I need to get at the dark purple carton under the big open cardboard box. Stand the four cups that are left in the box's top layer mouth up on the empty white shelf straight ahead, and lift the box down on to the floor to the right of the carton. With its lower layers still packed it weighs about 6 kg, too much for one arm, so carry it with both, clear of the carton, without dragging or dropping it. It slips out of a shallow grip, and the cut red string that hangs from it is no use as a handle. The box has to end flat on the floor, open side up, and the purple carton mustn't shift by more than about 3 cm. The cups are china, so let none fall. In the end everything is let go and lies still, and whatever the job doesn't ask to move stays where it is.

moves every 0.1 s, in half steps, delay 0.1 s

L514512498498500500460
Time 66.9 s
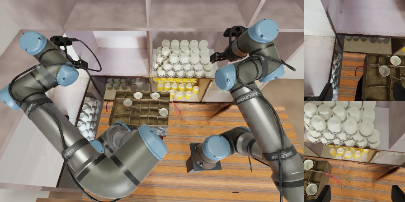C559 R584653396497588548600499507088 L402656390499589546600500503087

L531524499496500499460
L563550498492500501460
L584566497490500500460
L610588493488500500462
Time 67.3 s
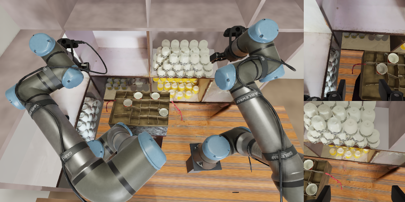C559 R584653396497588548600499507088 L409662389499590543600500503048

L619594493488500500469
L627600494486500500485
L624600496486500500500
L625602494486500500500
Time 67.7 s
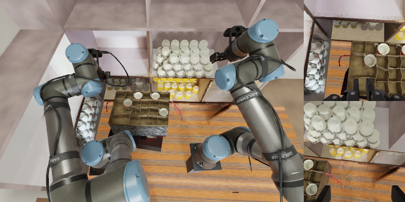C559 R584653396497588548600499507088 L430679388499594535600500503014

L625602494486500500500
L625602494484500499500
L625600494484500499500
L625600494486500500500
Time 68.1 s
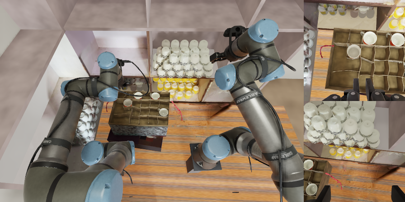C559 R584653396497588548600499507088 L453697387499597526600500503013

L627602494486498500500
L627602494486498500500
L625602492484500499500
L625600494484500497500
